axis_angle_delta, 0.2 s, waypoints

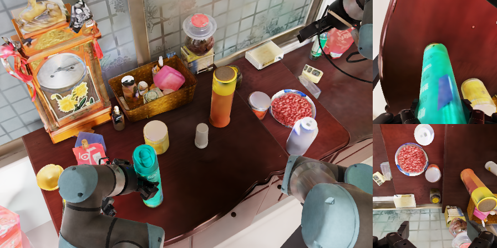R 379 -413 422, 47 1 -88, 1 100 2, 87. L 325 142 181, 18 -53 -83, 96 29 2, 65. Camera -98 252 1118, 47 -27 -84, -49 -87 0

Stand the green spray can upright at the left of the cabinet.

left position: 0.0 0.0 -0.4; gripper: 2.4
